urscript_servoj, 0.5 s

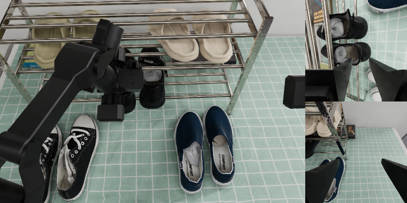R joints 0 72 83 -52 1 0, 349 -301 316, 75 -2 -66, -1 -100 1, 86. L joints -20 111 108 -60 1 73, 440 134 201, 42 -17 -89, -90 3 -43, 34. Camera 8 58 746, 58 -2 -81, -3 -100 0
servoj([-0.0009, 1.2604, 1.4573, -0.9142, 0.0116, 0.0005]) # right
rq_move(0) # right
servoj([-0.3546, 1.9365, 1.8857, -1.0556, 0.0155, 1.2801]) # left
rq_move(153) # left

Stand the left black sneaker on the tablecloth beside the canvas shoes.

servoj([-0.3358, 2.0278, 1.9165, -1.0529, 0.0367, 1.2783]) # left
rq_move(154) # left
